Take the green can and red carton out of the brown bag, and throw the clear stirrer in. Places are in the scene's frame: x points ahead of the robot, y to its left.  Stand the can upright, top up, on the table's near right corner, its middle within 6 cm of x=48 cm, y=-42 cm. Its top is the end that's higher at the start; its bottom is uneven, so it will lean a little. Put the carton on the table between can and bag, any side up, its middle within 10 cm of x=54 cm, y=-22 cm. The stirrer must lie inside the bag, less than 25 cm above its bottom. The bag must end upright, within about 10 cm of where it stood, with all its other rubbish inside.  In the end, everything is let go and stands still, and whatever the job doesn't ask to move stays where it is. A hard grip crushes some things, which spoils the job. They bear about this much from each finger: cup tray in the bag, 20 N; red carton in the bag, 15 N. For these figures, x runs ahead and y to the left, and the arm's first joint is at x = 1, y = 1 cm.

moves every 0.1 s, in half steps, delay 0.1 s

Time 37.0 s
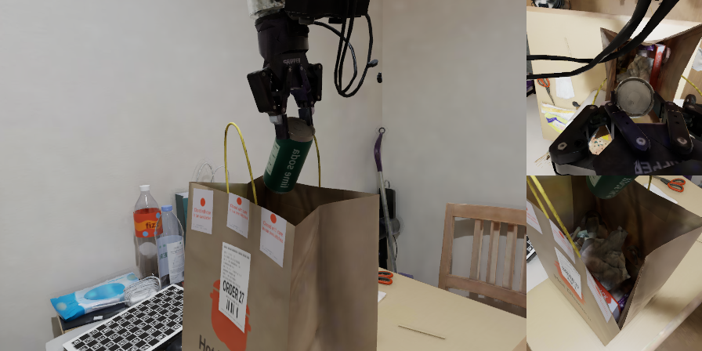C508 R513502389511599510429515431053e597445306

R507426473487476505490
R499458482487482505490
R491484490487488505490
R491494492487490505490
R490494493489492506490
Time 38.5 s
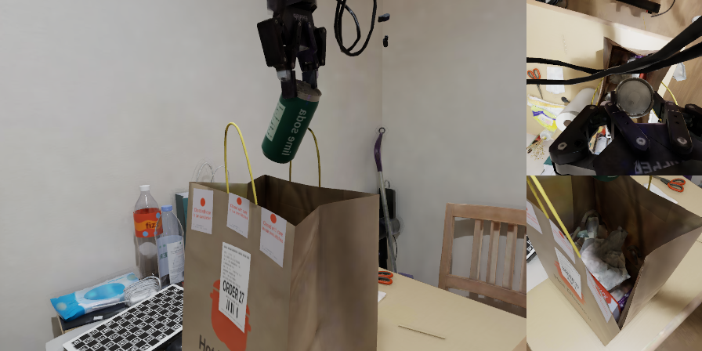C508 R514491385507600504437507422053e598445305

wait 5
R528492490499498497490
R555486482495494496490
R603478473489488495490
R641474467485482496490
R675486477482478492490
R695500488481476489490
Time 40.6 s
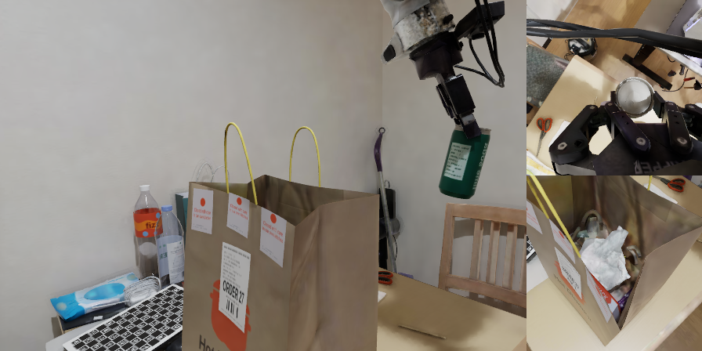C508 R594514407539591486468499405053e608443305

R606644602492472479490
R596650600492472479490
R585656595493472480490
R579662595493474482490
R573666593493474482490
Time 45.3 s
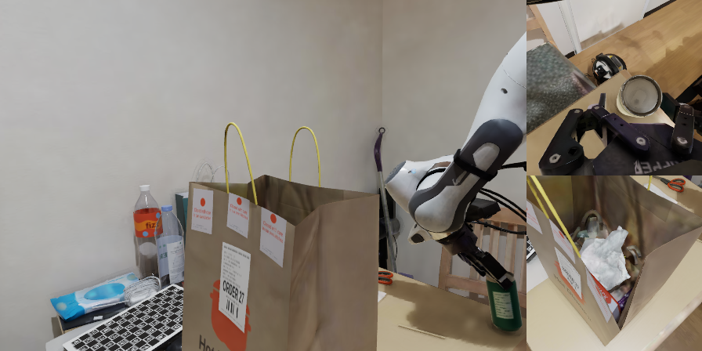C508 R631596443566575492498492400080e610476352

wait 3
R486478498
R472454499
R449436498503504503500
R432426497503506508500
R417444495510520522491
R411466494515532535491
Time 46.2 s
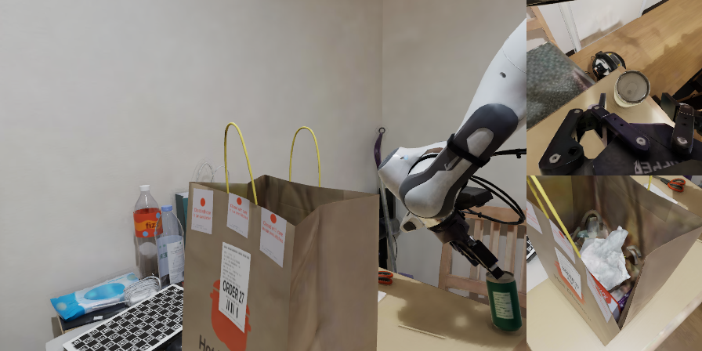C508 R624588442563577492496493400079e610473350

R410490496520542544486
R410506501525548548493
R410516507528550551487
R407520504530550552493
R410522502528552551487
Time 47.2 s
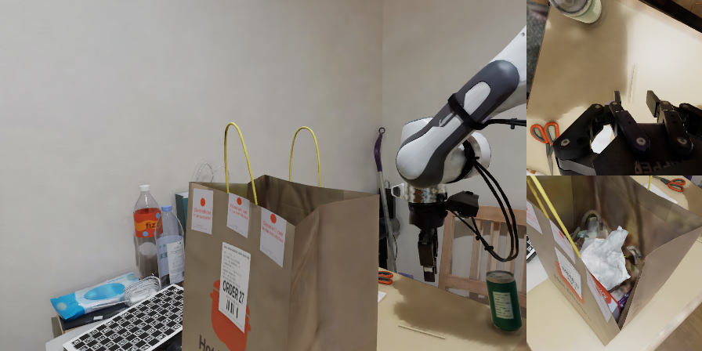C508 R589591441505600497448500414043e615466344

R447602497506512507492
R450606505505508504500
R468580513504506502500
R489552519504506500500
R502528525505504498500
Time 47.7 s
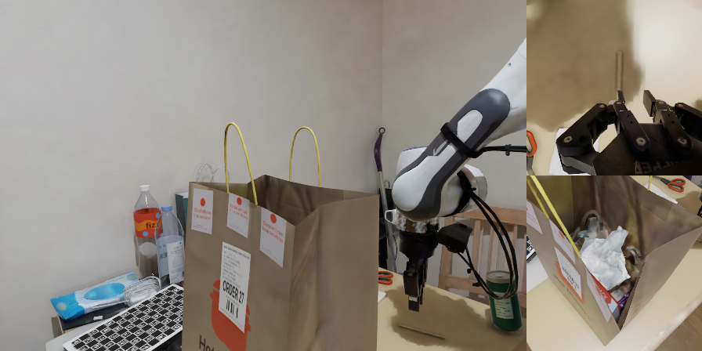C508 R580607436499600497444497417034e614471348

R507512529506504496500
R505510528506504496500
R505510528506504496500
R503512523506502496500
R501512518
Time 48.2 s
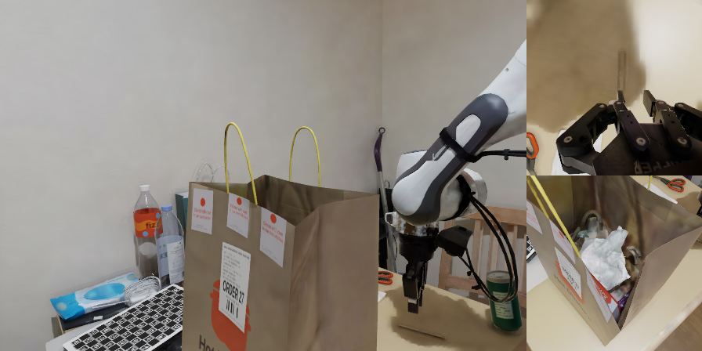C508 R581607438499600499443498418034e614472349

R499512508
R498506504
hold
hold
R503496499
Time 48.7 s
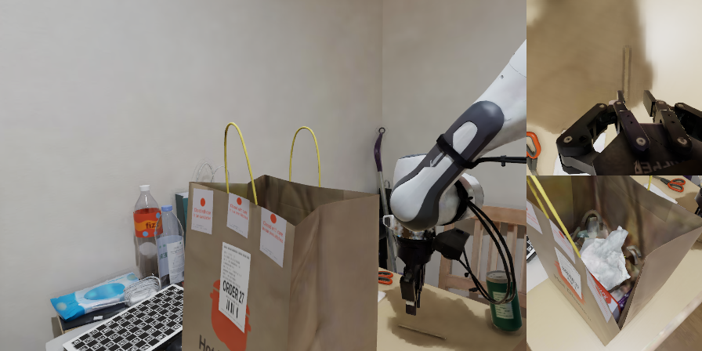C508 R580609440500600500443500418034e613474351

R503496499
R502498496
R502498496
R502498496
R502498496
R502498496
R502498496
R503520497
R504542500
R504558500
R502568501499498502500
R498562504
R495552507
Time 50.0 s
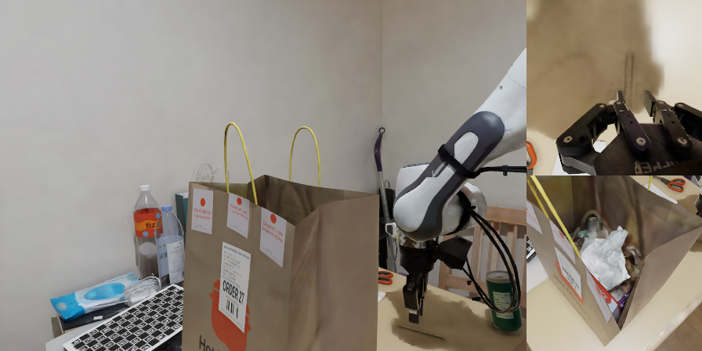C508 R582615439500600499443500418034e613476352

R493542512
R493536512
R494528513
R494520513
R495514511
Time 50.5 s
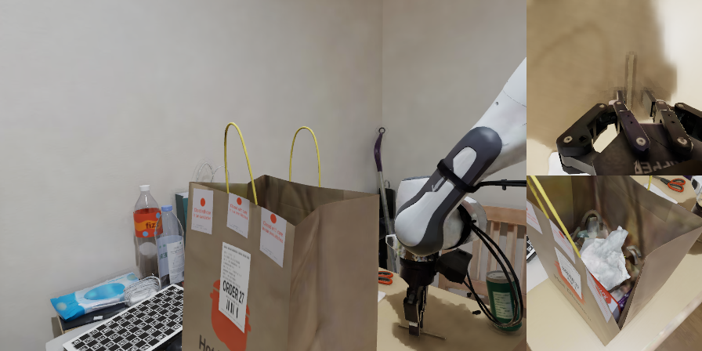C508 R582621439500600499443499418034e613480355

R495508511
R495508511
R496508509
R497508507
R498508506
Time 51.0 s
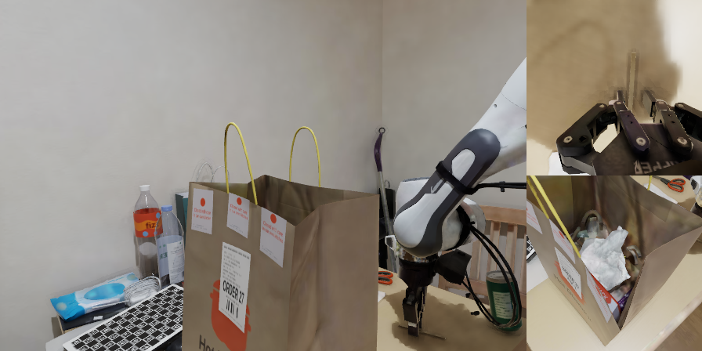C508 R581621439500600500443500418034e613481355

R498506504
R499506502
R500506500
R501506498
R501506498
R499506497
R501506498
R499506497
R499506497
R499506497
R501506498500500500468
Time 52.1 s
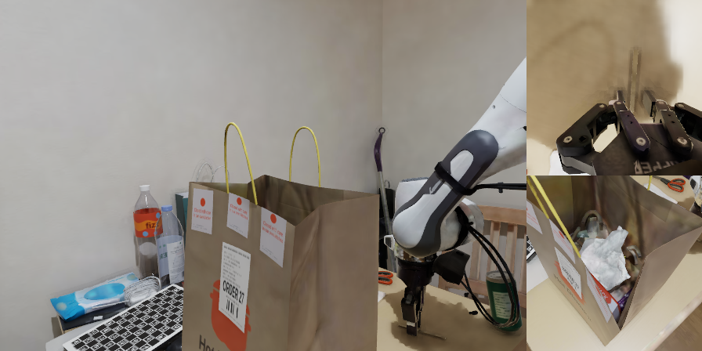C508 R581622440500600500443500418034e612481356

R499506497500500500468
R501506498500500500470
R502502494498500499481
R503496493498500499490
R503492493
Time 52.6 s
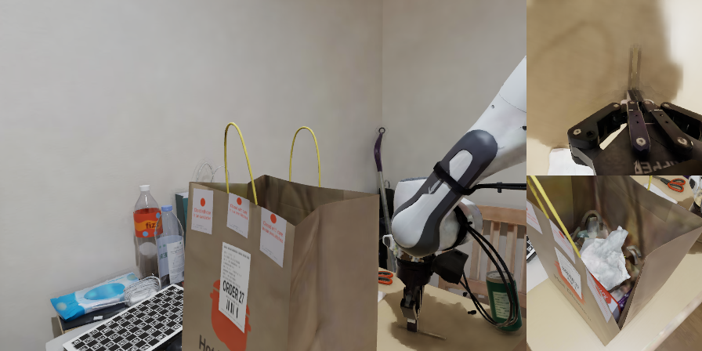C508 R580621440500600500444500417005e612481355

R503492493
R503492493
R503492493
R503492493
R503492493
R503492493
R503492493
R503492493
R503492493
R503492493
R502492494
R502492496
R501492498
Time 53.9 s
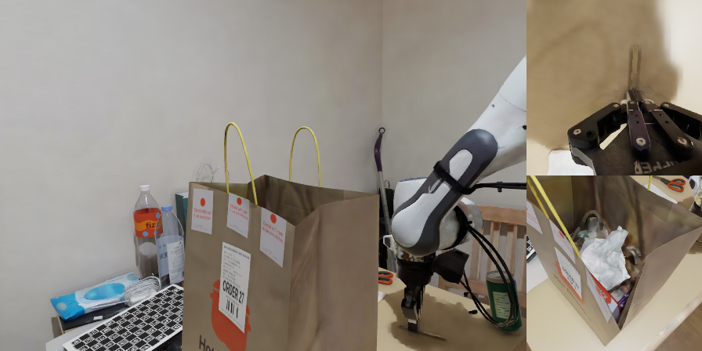C508 R581621440501600499444500417005e612481355

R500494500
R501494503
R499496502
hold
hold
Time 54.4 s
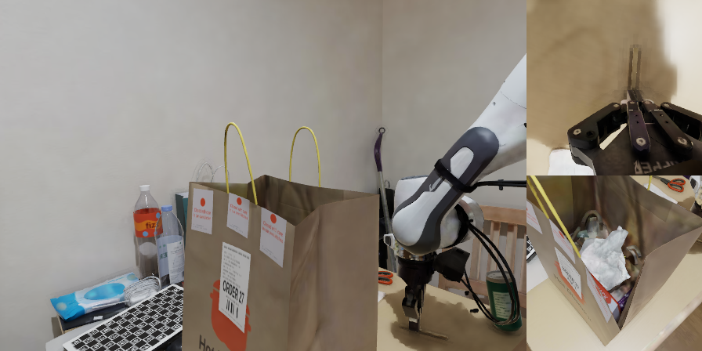C508 R581620439501600499444500417005e612480355

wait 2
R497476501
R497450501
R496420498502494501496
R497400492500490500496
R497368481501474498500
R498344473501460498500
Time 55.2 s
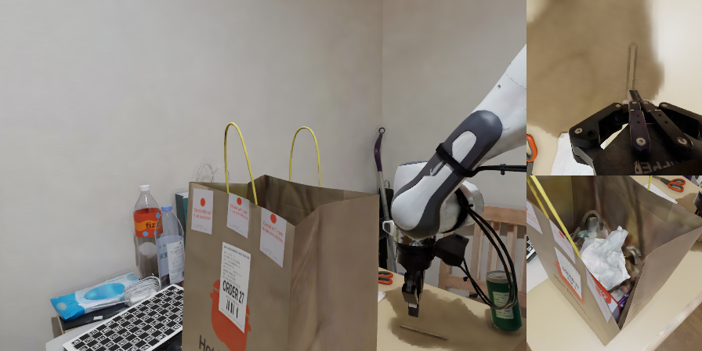C508 R581608441501600501447502415001e613474350

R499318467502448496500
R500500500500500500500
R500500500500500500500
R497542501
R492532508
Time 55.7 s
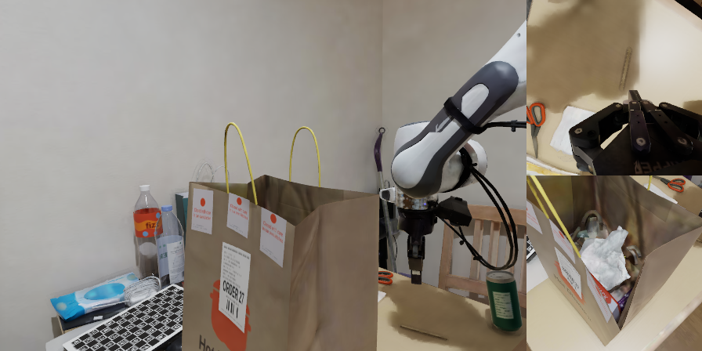C508 R581593438503600501458502409001e614464343

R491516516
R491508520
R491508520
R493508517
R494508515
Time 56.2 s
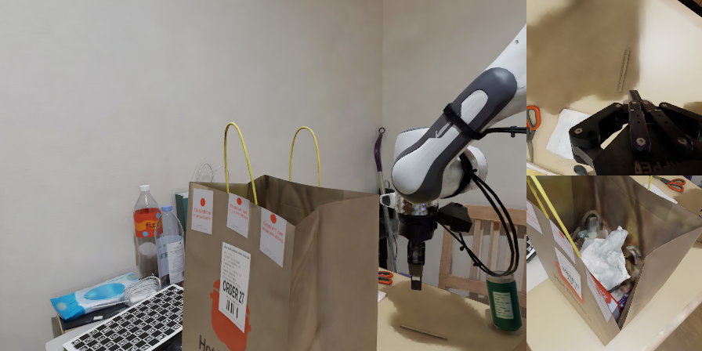C508 R581595438502600501458502409001e614466344

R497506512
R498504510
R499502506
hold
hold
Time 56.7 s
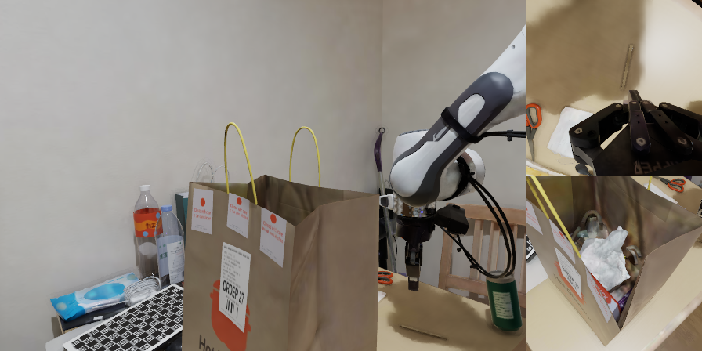C508 R580596440502600502458502409001e614467345

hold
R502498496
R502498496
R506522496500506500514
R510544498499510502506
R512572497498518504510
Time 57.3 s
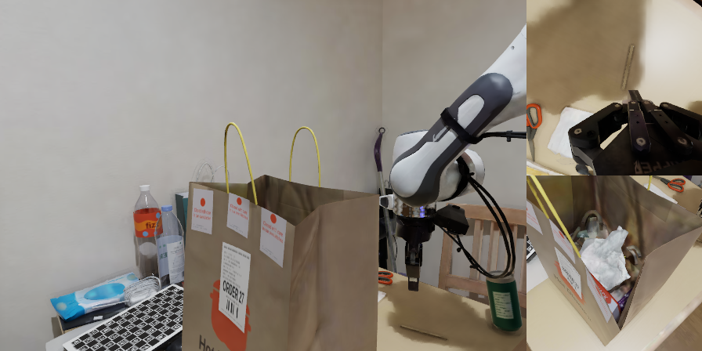C508 R581597440502600502458502409012e614468346

R512590498498522504500
R512598498498526504510
R508598501500526504505
R502586505500522504505
R499574508500516504500
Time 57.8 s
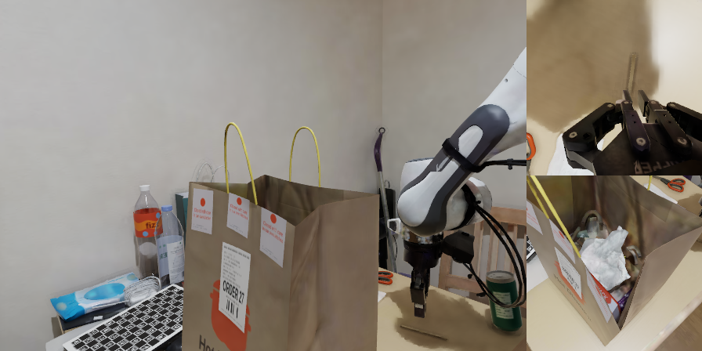C508 R584612439500600501449501414018e614474351

R494554508501512503500
R494540508501508503500
R492530508502508501500
R493524506502506501500
R494520504502506501500
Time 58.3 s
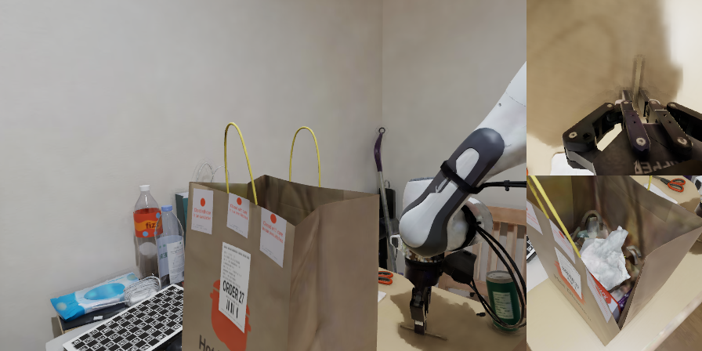C508 R584621439499600500446500416018e614480355

R495520502
R496520500500506500500
R496520500500506500500
R496520500500506500500
R496520500500506500500
R496520498
R496520498
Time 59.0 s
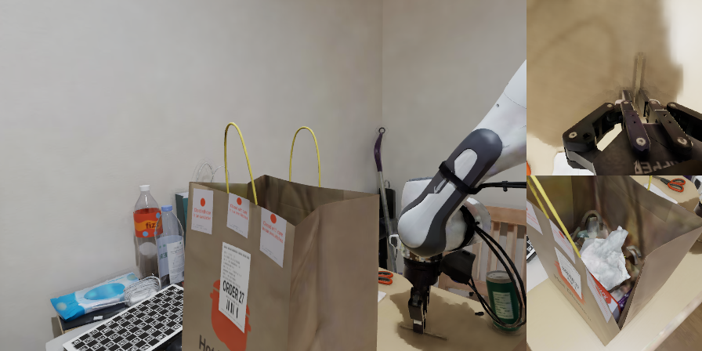C508 R584621440500600501445501417018e613480355

R497520497
R497520497
R497520497
R497520497
R497520497
R498504495
R499488493496502498500
R499488487
R501488483
R501492483
R501494483
R501498483
R501502483
R501502483
R501502483
R501502483
R501502483
R501502483
R501502483
R501502483
R501502483
R501502483
R501502483
R501502483
R501502483
R501502483
R501502483496502498484
R501502483496502498484
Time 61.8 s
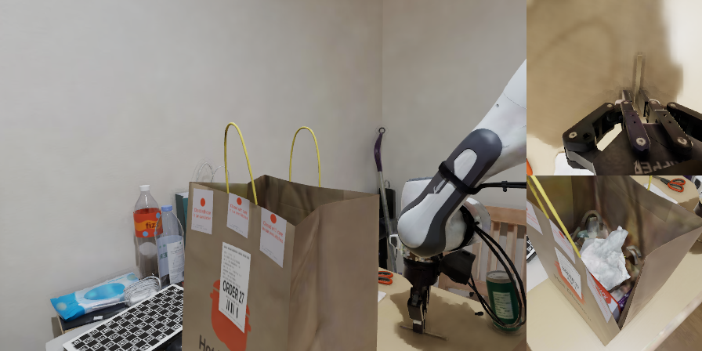C508 R584621440500600501444501417017e613480355

R501502483496500498486
R506502485
R506502485
R506502485
R506502485
R506502485
R506502485
R506502485
R506502485
R506502485
R506502485
R506502485
R506502485
R506502485
R506502485
R506502485
R506502485
R506502485
R506502485
R506502485
R506502485
R506502485
R506482487
R505464489
R505444489
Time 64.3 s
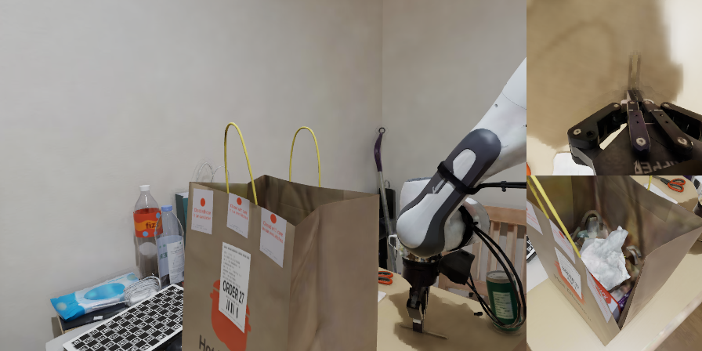C508 R584621440500600500443500418005e612479354

R502426490
R499396493500492500496
R495374491503482499496
R494338484503466499496
R497310477503454497496
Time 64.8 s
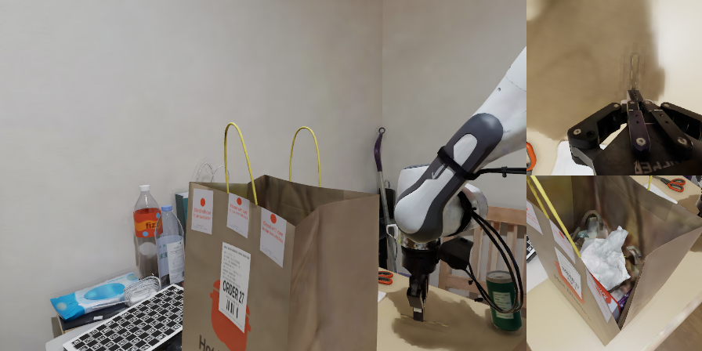C508 R583612439502600500447501416005e612474351

R500286470503444497496
R502274464504438495496
R502272460504436495496
R501274457504436495496
R501278457503436497496
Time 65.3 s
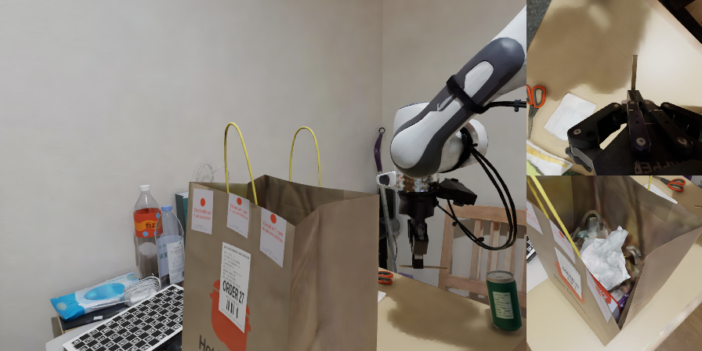C508 R582578438505600503477504403005e613458336

R501282457505436498496
R495286456505434498496
R489288456506432496496
R469294452506430496496
R449296452506428496496
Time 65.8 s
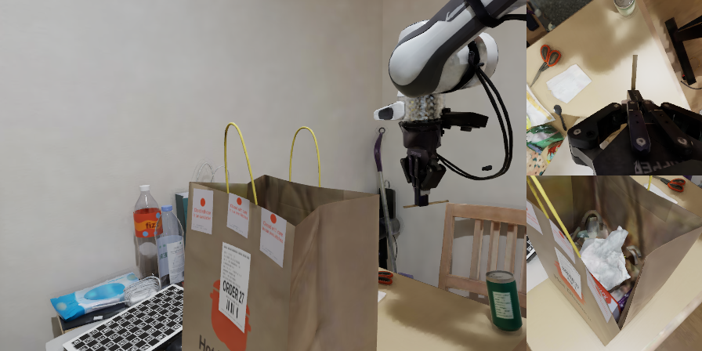C508 R580542432506600508516507401005e611447317

R423308445501418498496
R403318441496410500496
R381336438492404503496
R366352438489402504496
R353368437489404506496
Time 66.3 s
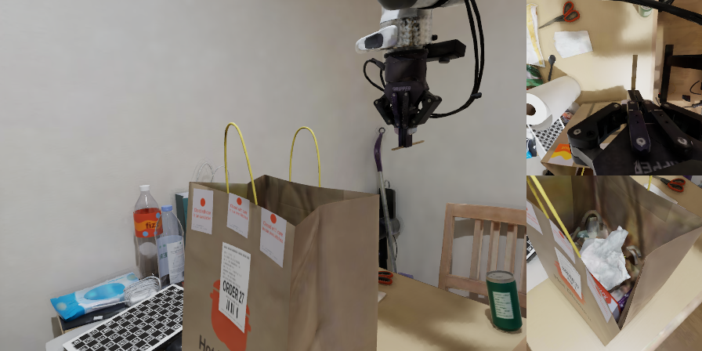C508 R563509420504600508566504425005e607443305

R344380437488406508496
R335390438486404507496
R332398441483400508496
R336416445485400509496
R346432453487402510496
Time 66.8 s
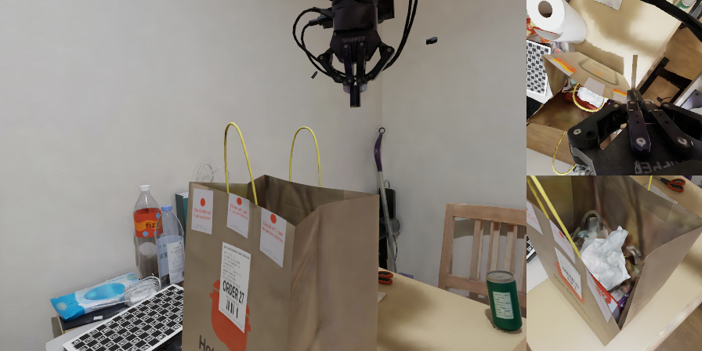C508 R537492406501600502595500468005e603444308

R363460463493408510496
R375480468495412511496
R393504471497416512496
R408520471497418512496
R430530476500428511496
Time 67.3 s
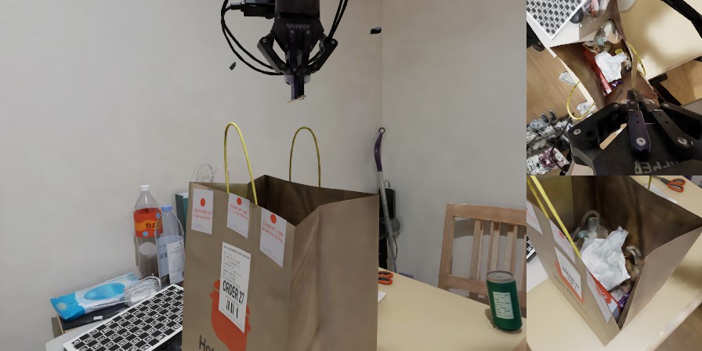C508 R512491396497600496598504522005e597449318

R444534484502438512496
R461542490504452511496
R474552489504460511496
R487560486505464509496
R496566483504466511496
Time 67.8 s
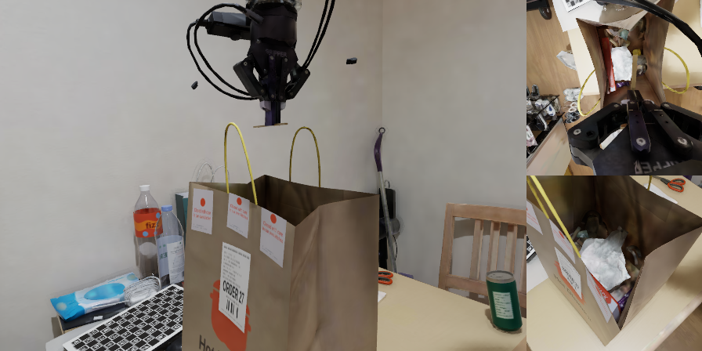C508 R503502393495600492585508551005e596451320

R504564480504468511496e564488508
R512562483505470509496
R509542493508476508496
R504522500506484507496
R498502504506490507496
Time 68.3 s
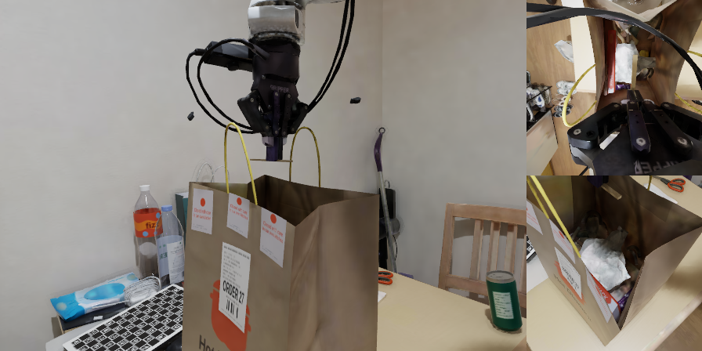C508 R503516389493599491576511564005e603450323

R498490506507492505496
R497484507507492505496
R497484507507494505496
R499486508505496504496
R501490507
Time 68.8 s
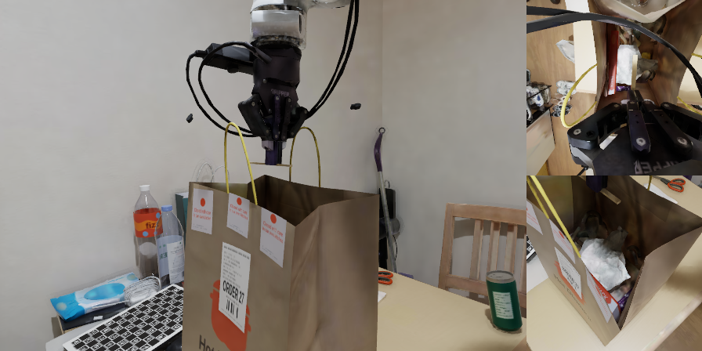C508 R502515389491599492574512566005e605450323

R505496504
hold
hold
hold
hold
